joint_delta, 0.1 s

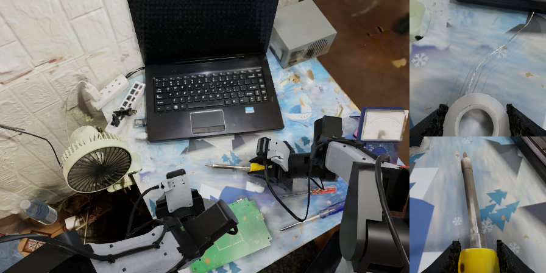R joints -7 116 61 -33 -58 -86, 349 -129 26, 13 83 -54, 99 -16 -1, 30. L joints -54 99 41 -12 -47 -64, 280 55 25, 73 24 -65, 31 -95 0, 47. Camera 59 -18 815, 43 1 -90, 3 -100 0

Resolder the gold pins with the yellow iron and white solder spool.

R501502502501500501528 L504501495503502512527
